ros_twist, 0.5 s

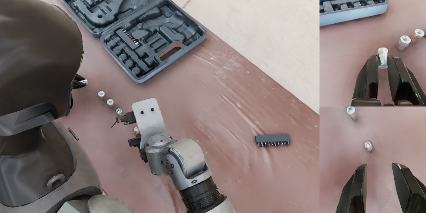R 187 -5 65, 21 55 -81, 91 -42 -5, 28. L 164 229 31, 75 -49 -45, -50 -86 10, 11. Camera 39 -212 710, 30 34 -89, 75 -67 0

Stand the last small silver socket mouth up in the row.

right_twist: {linear: {x: 0.005, y: -0.138, z: 0.033}, angular: {x: 0.08, y: -0.06, z: -0.16}}
right_gripper: {position: 0.028}
left_twist: {linear: {x: 0.008, y: -0.053, z: 0.035}, angular: {x: -0.60, y: 0.39, z: -0.08}}
left_gripper: {position: 0.000}
